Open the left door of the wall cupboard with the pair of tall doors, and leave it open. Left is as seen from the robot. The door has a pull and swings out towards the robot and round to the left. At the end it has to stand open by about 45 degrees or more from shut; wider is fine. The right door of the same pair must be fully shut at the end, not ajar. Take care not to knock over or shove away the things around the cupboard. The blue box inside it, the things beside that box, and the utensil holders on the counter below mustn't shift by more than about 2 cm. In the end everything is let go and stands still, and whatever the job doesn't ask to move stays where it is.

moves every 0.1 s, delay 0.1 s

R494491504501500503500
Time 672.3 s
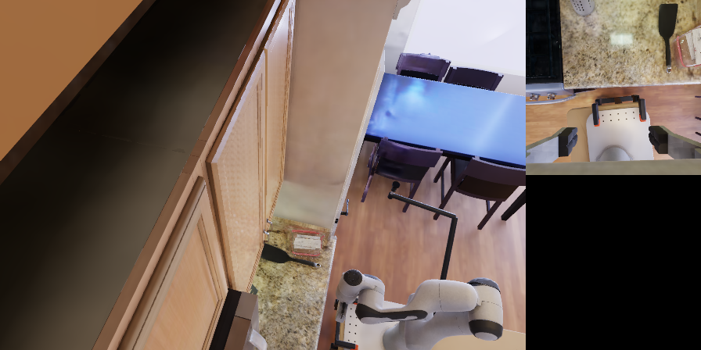C554 R593938387500600498529502596078e704853356

R487483508503501507500
R475467516505502513493
R467455522507503517493
R462447527509503520493
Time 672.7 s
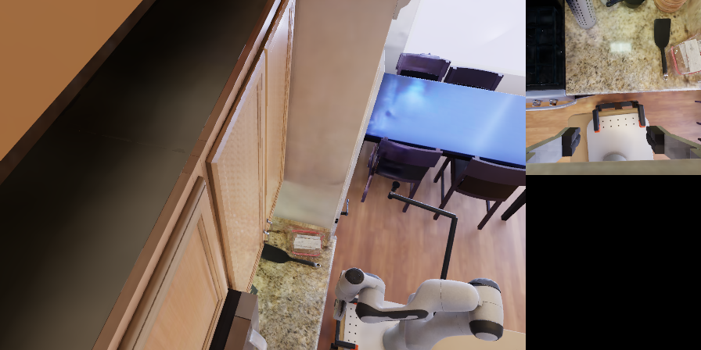C554 R589933390492600501529502596069e704853356

R460444529509504520500
R459445530510504520490
R458446531510504520500
R456448531510504520491
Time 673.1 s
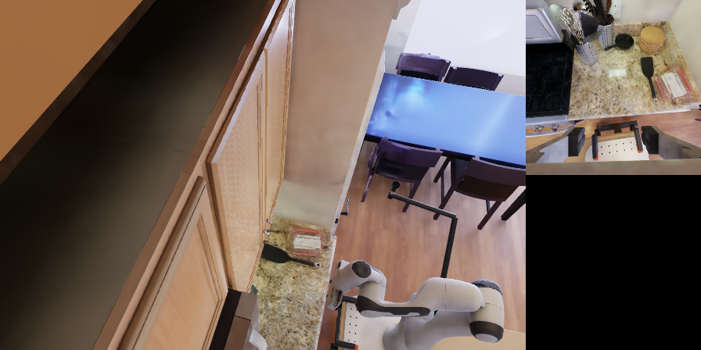C554 R576915397469595509532501595059e704853355

R454450532510504520500
R451452532509505519491
R449453533509505519500
R447454533509505519491
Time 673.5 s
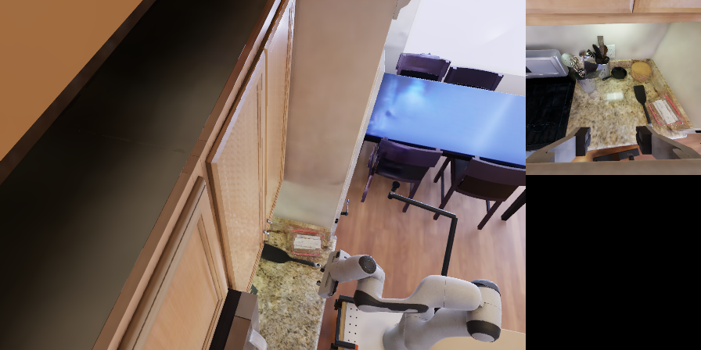C554 R564898405448583519534500594047e701852355

R445455533509505519500
R442457533508505519490
R440458533508505520500
R442464530508504518500
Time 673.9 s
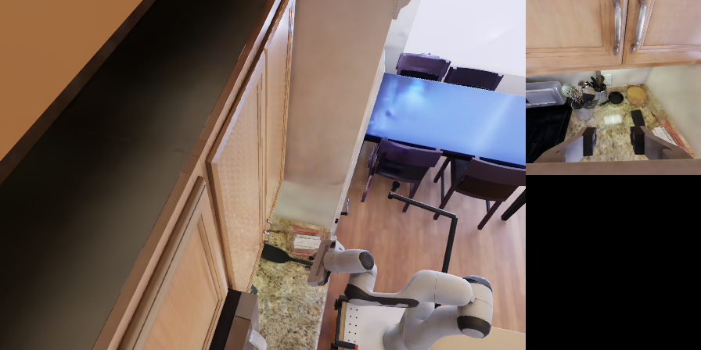C554 R550883413432568528538500593034e692848358

R444470528507504516500
R457481521505503511500
R468489515503502507500
R477495510502502504500
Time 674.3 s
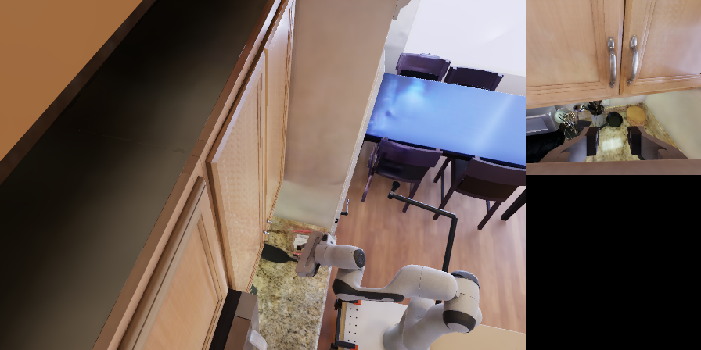C554 R537873420423554534540500592031e681846361

R482496507501502503500
R486497506501502503500
R489499505
R491500504
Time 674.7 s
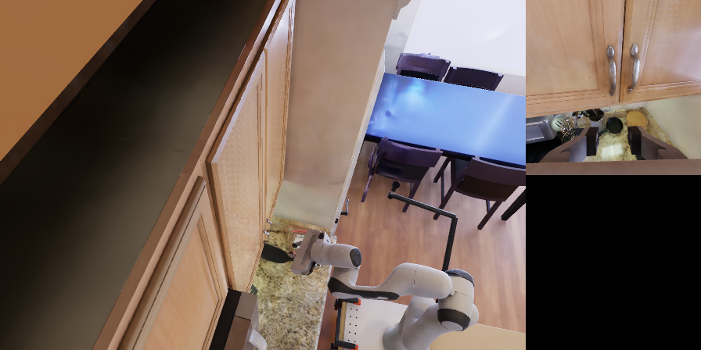C554 R533872422422551535541500591031e677846362

R493502503
R494502503
R494502503
R494502503
R494502503
R494503503
R494503503
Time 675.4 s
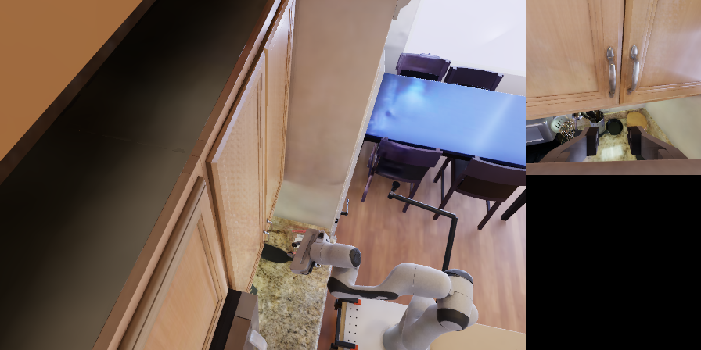C554 R533871422421550536541500591031e676846362

R494503502
R495502502
R496501501
R496501501
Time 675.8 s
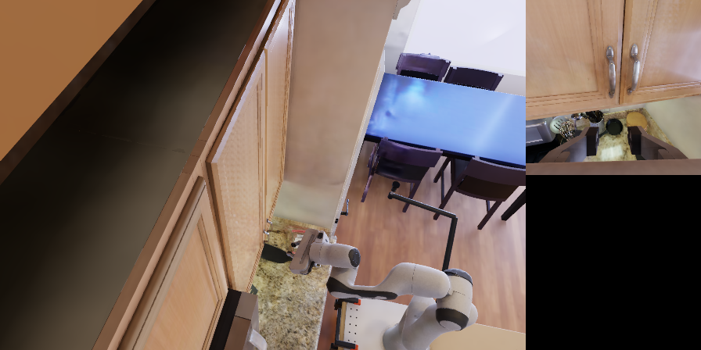C554 R532872422421550536542500591031e675845362

R496501501
R497501502
R497501502
R497501502
R497502502
R497502502
R497502501
R497501501
R497501501
R497501501
R488498505
R478494510
R466492516
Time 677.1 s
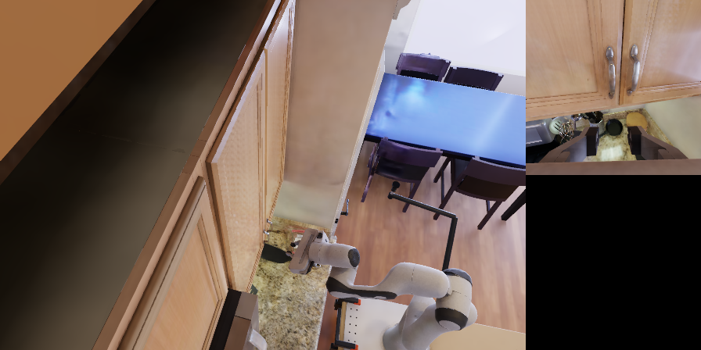C554 R531871423421550536542500591031e674845363

R459491519
R459493519
R462495518
R467496515
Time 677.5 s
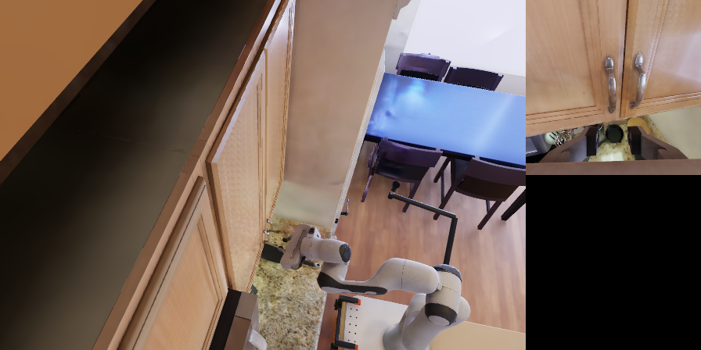C554 R522869427420548536542500591031e666846367

R472497513
R478497510
R482498508
R485499506
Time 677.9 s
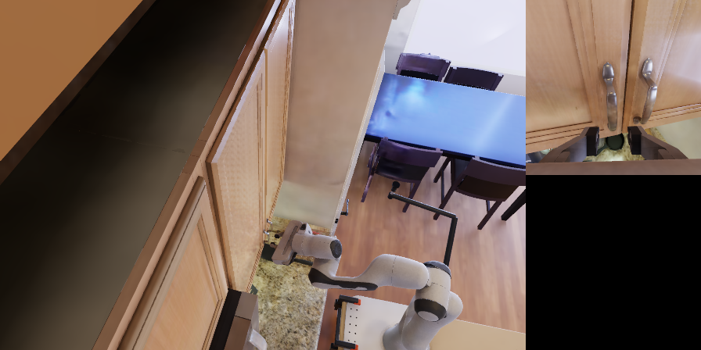C554 R514868431420548536542501591031e658847370

R487499505500500497500
R488500505499500497500
R492500504
R492500503499500497495
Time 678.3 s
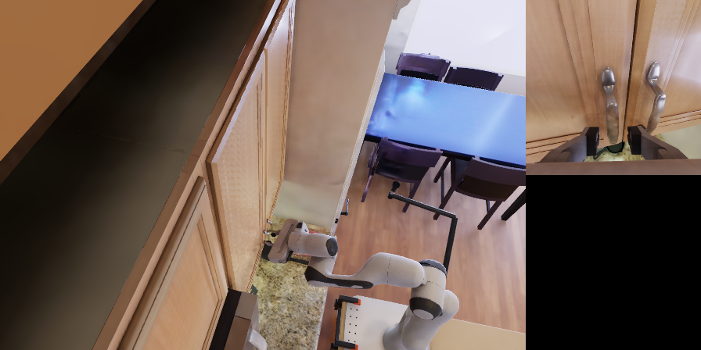C554 R511868432420548536542500591031e655847372

R493500503499500497495
R494500502499500497495
R495500501
R497500501500500497495
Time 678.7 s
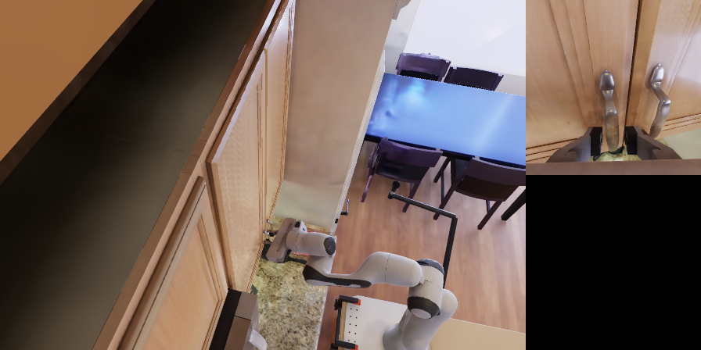C554 R509867433420548536542500591024e653848373

R498501500500500497495
R499501500500500497495
R500501501499500497496
R500501501499500497495
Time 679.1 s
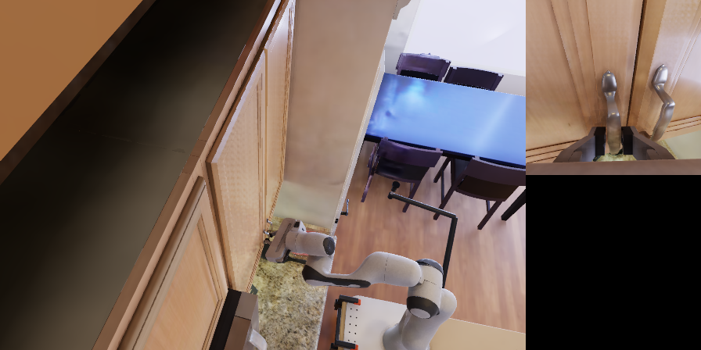C554 R509867433420548536542500591016e653848373

hold
hold
hold
hold
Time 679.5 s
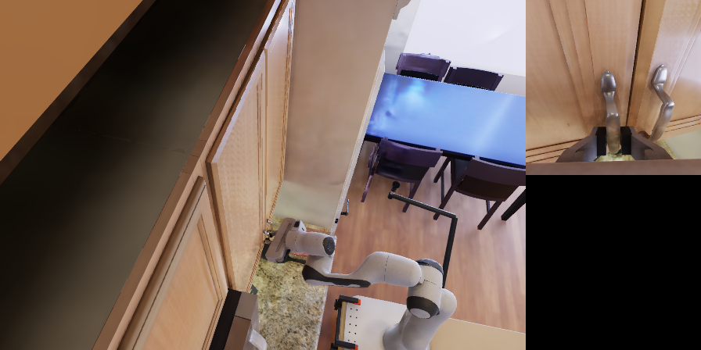C554 R509867433421549536542500591014e653848373

hold
hold
hold
hold
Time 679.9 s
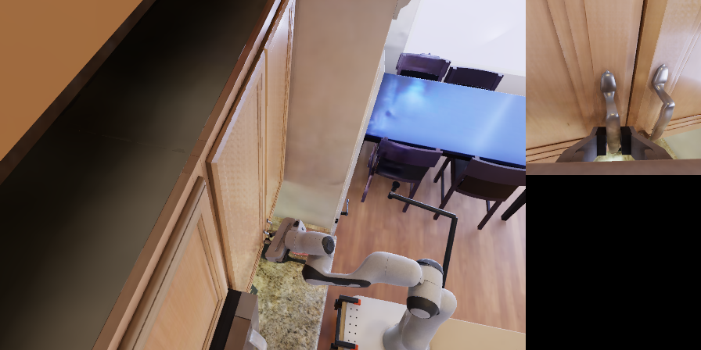C554 R509867433422550536542500591014e653848373

hold
R506500498500501501494
R512500495500503501494
R525500489500507501494
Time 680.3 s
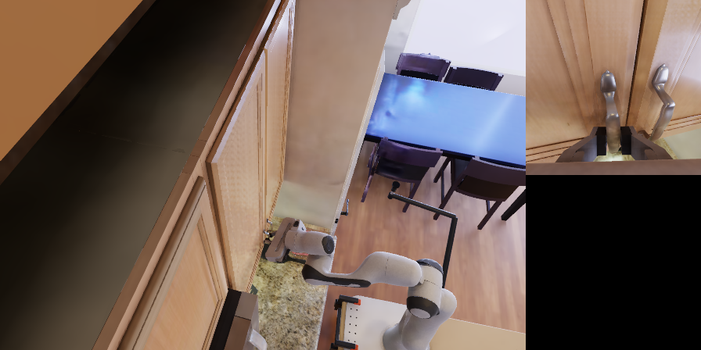C554 R509867433422551536542500591013e653848373

R538500482500511501490
R550501474500513501490
R557501468499514500490
R561501464499514500490
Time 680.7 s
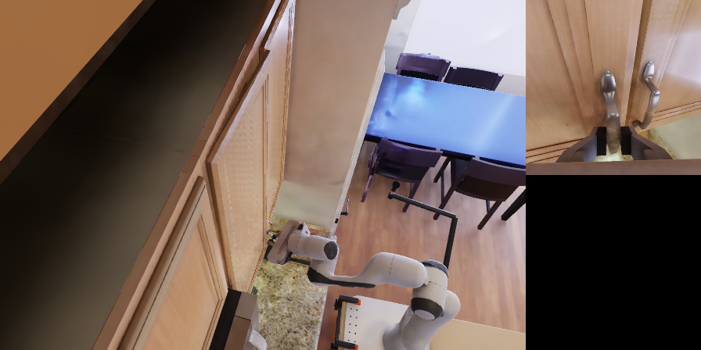C554 R514867431425550543549499587013e658847370

R561500460500514501490
R559500457501514502490
R558500455501514502490
R554500452501514502490
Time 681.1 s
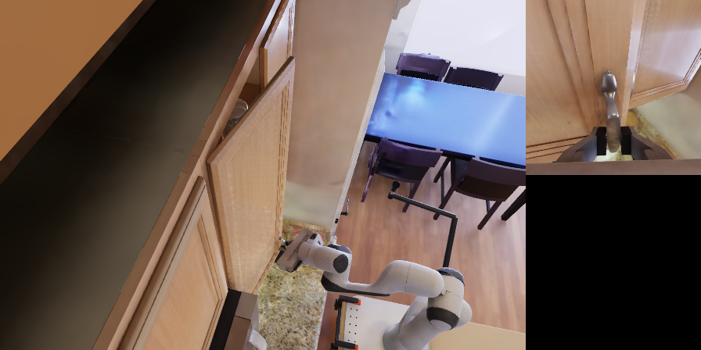C554 R527868423432552552561499580014e669846362

R552500450502514503490
R549500449502513503490
R546500447503513504490
R542500446503513504490
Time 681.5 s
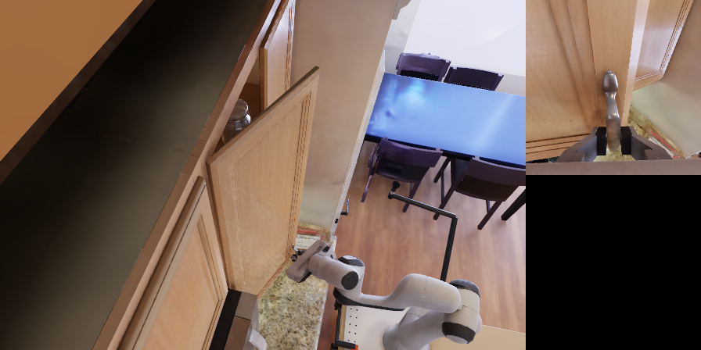C554 R539868413441554560571499570014e680847351

R540499445504513504490
R536499444504512504490
R532499443504512504490
R530499443503511504490
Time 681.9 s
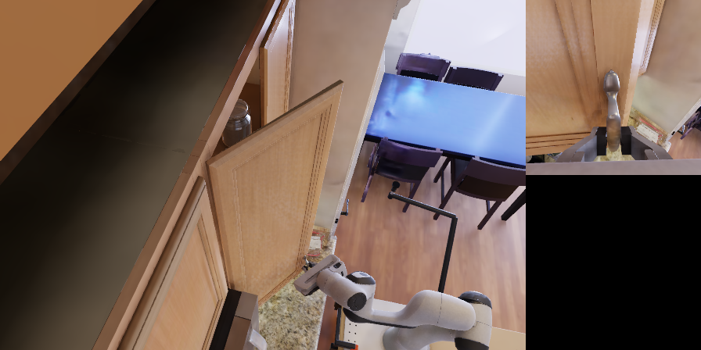C554 R549868400451554569581498559014e689851341

R526499442503511504490
R522499445502510505490
R517499453502508505490
R513499459501507505490
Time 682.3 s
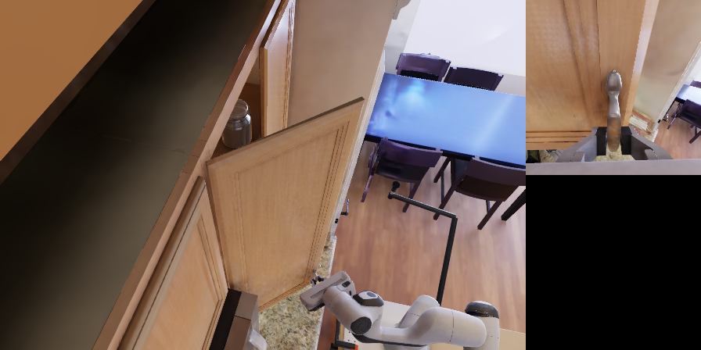C554 R557868386460552575587497549014e695855334

R509499466501506504490
R507499472500506504490
R504499479500504504490
R503499482500504504490
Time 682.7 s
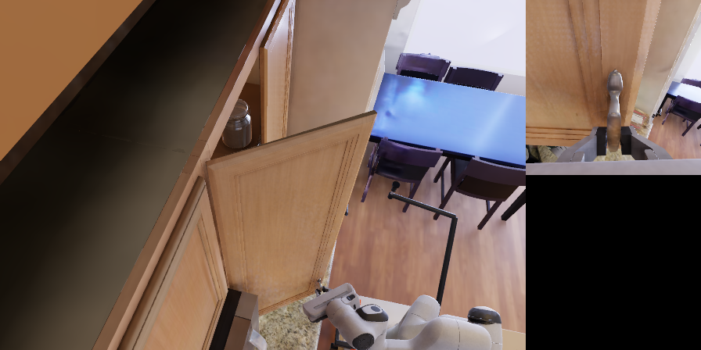C554 R560868377464551578590497543014e697857331

R502499484501503504490
R502499485501503504490
R502499485501503504490
R501499488501503504490
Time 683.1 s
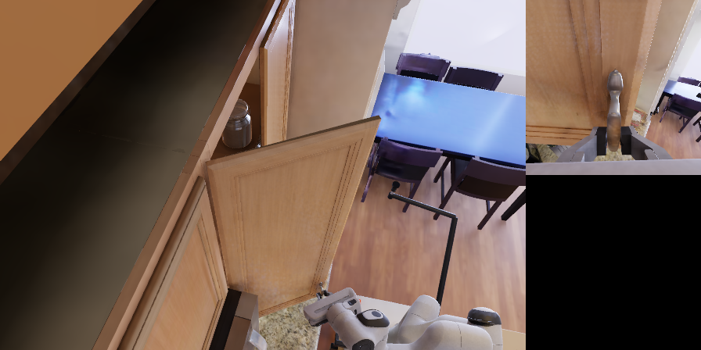C554 R561868374467552579591497541014e697858330

R501499488501503504490
R501499488501503504490
R501499489501502504490
R500499491501502504490
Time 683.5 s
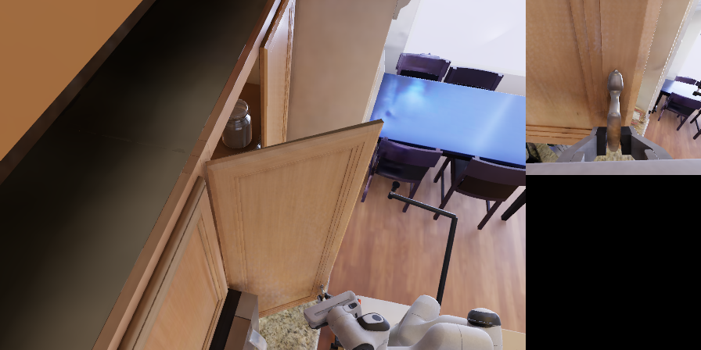C554 R561868372468552580592497539014e697858329

R500499493501501504490
R499499495501501504490
R499499496501501504490
R499499496501501504490
